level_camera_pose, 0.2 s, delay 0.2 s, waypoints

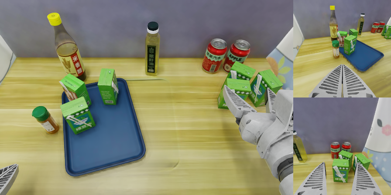R 256 424 316, 9 39 92, 100 0 -9, 95. L -293 461 128, 29 53 80, 94 0 -34, 0. Camera 556, 0 82 58, 100 0 0
R564606329509539592600500491095 L427615282529553580594500466000

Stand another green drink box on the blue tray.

R564611333507539592600500492096 L427615282529554579594501466000
